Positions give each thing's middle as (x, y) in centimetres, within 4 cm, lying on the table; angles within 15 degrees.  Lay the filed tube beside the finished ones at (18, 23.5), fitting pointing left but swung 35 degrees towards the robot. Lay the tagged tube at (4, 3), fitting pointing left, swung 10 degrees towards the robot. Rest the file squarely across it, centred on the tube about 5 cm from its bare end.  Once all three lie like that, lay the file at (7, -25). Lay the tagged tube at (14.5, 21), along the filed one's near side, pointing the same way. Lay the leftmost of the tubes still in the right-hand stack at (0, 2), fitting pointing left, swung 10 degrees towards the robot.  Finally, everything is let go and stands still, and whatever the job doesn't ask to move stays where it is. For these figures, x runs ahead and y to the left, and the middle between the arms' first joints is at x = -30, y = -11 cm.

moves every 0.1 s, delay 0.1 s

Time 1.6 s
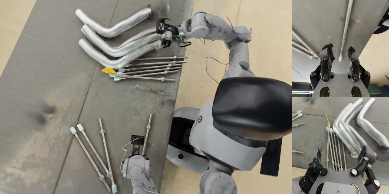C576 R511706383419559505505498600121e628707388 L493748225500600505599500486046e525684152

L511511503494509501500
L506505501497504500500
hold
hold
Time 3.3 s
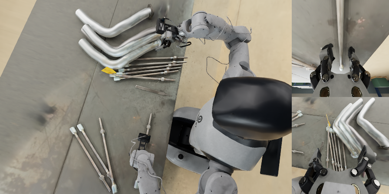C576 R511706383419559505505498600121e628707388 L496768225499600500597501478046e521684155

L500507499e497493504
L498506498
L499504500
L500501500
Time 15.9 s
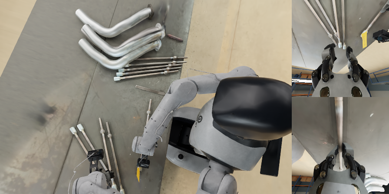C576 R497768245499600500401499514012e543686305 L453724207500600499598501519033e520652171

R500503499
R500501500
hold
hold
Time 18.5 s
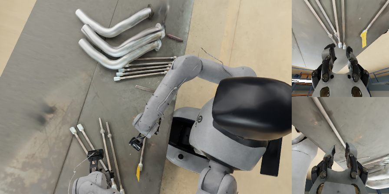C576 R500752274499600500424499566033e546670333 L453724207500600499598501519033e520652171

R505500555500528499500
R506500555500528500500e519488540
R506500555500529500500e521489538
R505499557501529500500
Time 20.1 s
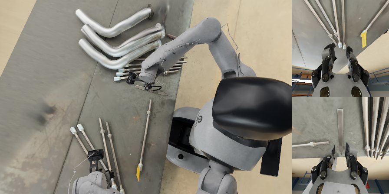C576 R507752331500600501526499597033e568668371 L453724207500600499598501519033e520652171

R500515500
R501528500
R503532500
R503521500
R502517500
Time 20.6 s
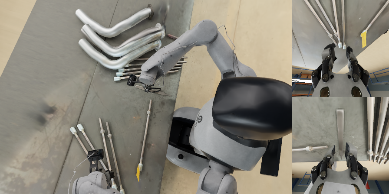C576 R507761331500600501526499597033e567671371 L453724207500600499598501519033e520652171

R501516500e497501498
R501516500e497499497
R501512501
R500509500
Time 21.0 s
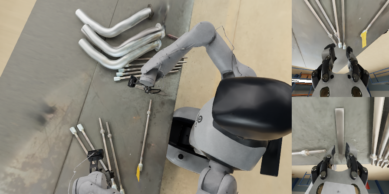C576 R507767332500600501526499597033e565673370 L453724207500600499598501519033e520652171

R501509499
R501508500
R501507500e498495496
R501507500e497493495
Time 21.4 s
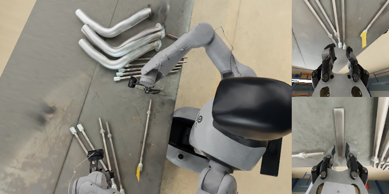C576 R507770331500600501526499597033e565674370 L453724207500600499598501519033e520652171

R500505501
R500504500
R500502499
hold
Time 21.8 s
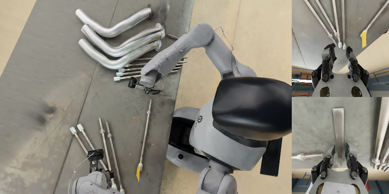C576 R507772332500600501526499597033e564673369 L453724207500600499598501519033e520652171

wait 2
R501501500499499500468
R501501500500499500468
R501501501500500500481
R501501500500500500482
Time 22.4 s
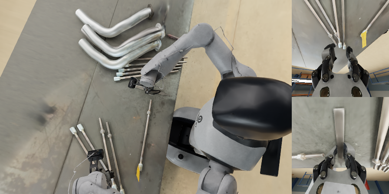C576 R507772332500600501525499597019e564672369 L453724207500600499598501519033e520652171

R501501500500500500482
hold
R500490500
R500480500
R498467500
R498461500
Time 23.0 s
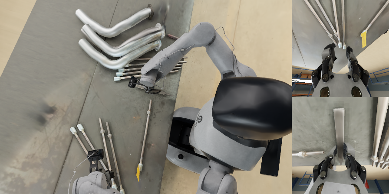C576 R508766332501600501525499597019e565669369 L453724207500600499598501519033e520652171

R497473499
R497489499e502491497
R499497499
R498498500
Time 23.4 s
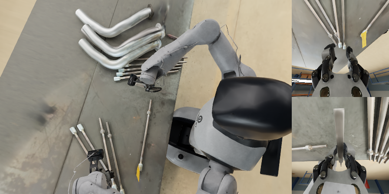C576 R508760332500600501526499597019e567665368 L453724207500600499598501519033e520652171

R498498500
R498498500
R498498500
R499498500
hold
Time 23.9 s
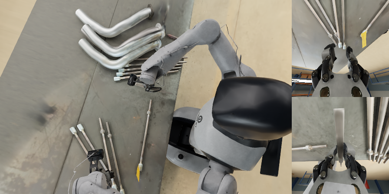C576 R507759332500600501525499597019e567665368 L453724207500600499598501519033e520652171

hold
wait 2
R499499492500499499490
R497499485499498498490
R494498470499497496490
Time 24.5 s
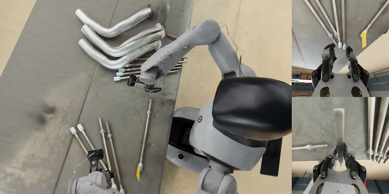C576 R507759329501600500524500597019e564664365 L453724207500600499598501519033e520652171

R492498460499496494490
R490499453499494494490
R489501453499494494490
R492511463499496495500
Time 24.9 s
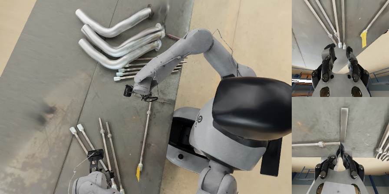C576 R503757311510599499517499599000e556665354 L453724207500600499598501519033e520652171

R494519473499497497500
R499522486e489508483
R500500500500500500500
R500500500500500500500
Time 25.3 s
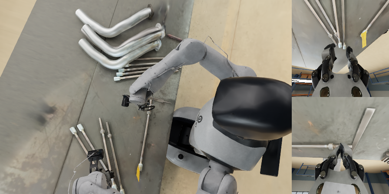C576 R502762305513599498514500599000e550668347 L453724207500600499598501519033e520652171

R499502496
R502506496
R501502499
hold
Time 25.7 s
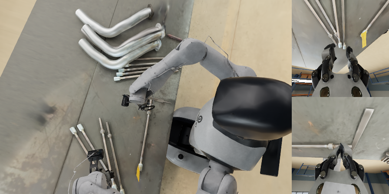C576 R502762304512599497514501599000e551667348 L453724207500600499598501519033e520652171

R501499507501501502533
R501497515501503503533
R501493528502505506524
R502491536503506508506
R503492530502504506500
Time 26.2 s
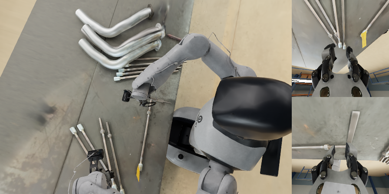C576 R502760314504600499520500598033e555665353 L453724207500600499598501519033e520652171

R502494521502503504500e513487509
R501498510e506490501
R501499505
hold
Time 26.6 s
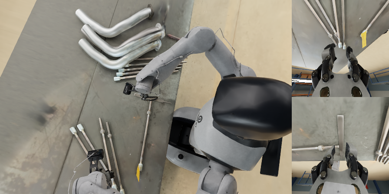C576 R502759319500600501523499597033e559662357 L453724207500600499598501519033e520652171

hold
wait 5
R500511500
R500520501
R502523500
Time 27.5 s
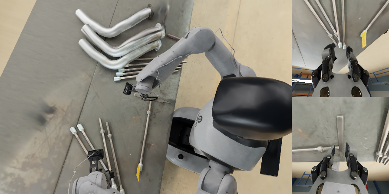C576 R502762319500600501523499597033e559663357 L453724207500600499598501519033e520652171

R501518500499499499500
R500511500e496500494
R499509501e496497493
R499508502
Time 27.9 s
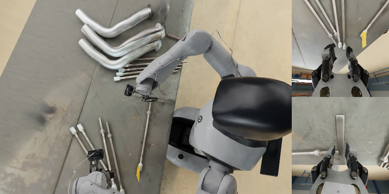C576 R502768319501600500522500598033e557665357 L453724207500600499598501519033e520652171

R500508501
R500508500
R500505500
R500505500e497497493
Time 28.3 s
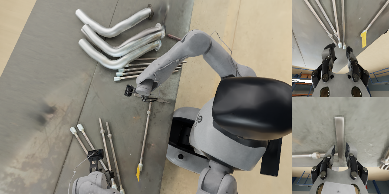C576 R502770319501600500522500598033e556666355 L453724207500600499598501519033e520652171

R500506500e497496492
R499505502
R499503501
R499502501
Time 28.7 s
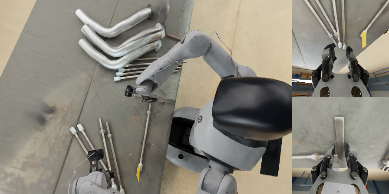C576 R502772319500600500522500598033e555665354 L453724207500600499598501519033e520652171

R500502500
R500502500
R501502500
R501502500
R501502500
R501502500
R501502500
R501502500
R501502500
R501502500
R501502500
R501502500501500500467
R501502500501500500467
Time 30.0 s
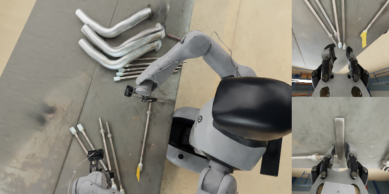C576 R502772319500600500522500598027e555665354 L453724207500600499598501519033e520652171

R502502500500499499481
R502502500500499499482
R502502500500500500482
R502502500500500500482
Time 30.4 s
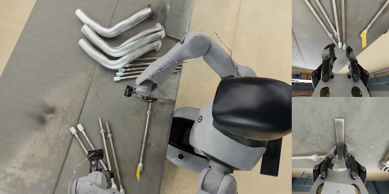C576 R502772319500600501522499598019e556665354 L453724207500600499598501519033e520652171

R503494503
R503485505
R500471504
R496462502
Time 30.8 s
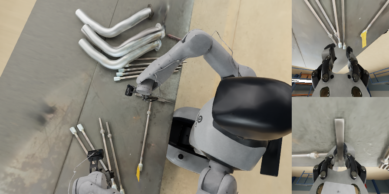C576 R503769320501600501521499598019e557663354 L453724207500600499598501519033e520652171

R496474500
R496489500
R499497500
R499497500
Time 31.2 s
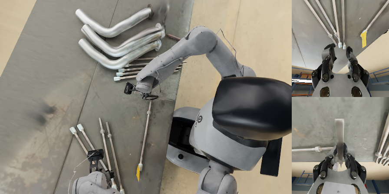C576 R503761320500600501521499598019e559658354 L453724207500600499598501519033e520652171

R499497500
R499497500
R499498499
R499498499
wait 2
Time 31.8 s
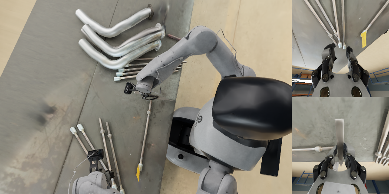C576 R503761320500600501521499598019e559658354 L453724207500600499598501519033e520652171

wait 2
R498499493500499498490
R496497486499498496490
R492498474499497494490
R489498467499496493490
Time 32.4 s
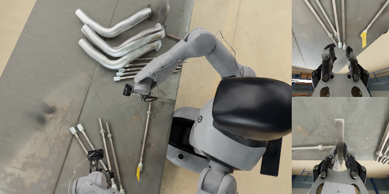C576 R501759315506600500519499598019e556660349 L453724207500600499598501519033e520652171

R490507469498495494490
R492515477499497495490
R497520488500499497490
R499521495
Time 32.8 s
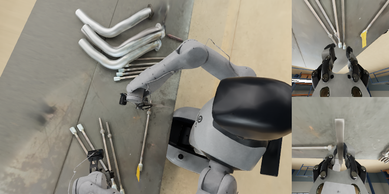C576 R498763305513599499515499599019e550664340 L453724207500600499598501519033e520652171

R500517500
R501513500
R500507500
R500503500
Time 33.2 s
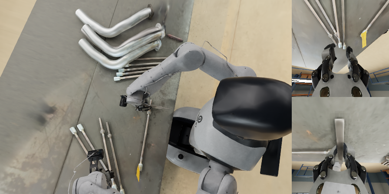C576 R498768305513599499515499599019e548667339 L453724207500600499598501519033e520652171

hold
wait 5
R500500500500500499514 L506504505500502500500
R500500500500500499513 L512507509500503500500
R500500500500500500511 L524513519501505500500
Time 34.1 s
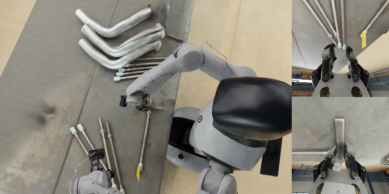C576 R498768305514599499515499599025e548668339 L454725208499600498598501517033e521652170

L532518526501507500500e507493497
L541523532500510499500e506492500
L544525531498510500500
R500490500 L547527534499511499500
